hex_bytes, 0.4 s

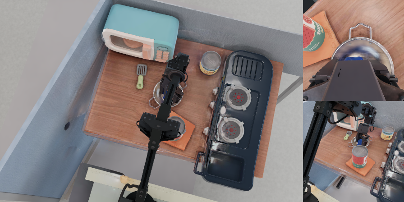R 58 1252 359, -22 86 -46, -60 25 76, 48. Camera 1281, 0 96 26, 100 0 0

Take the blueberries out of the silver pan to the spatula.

88E7C36B17C26FD7ECEB3
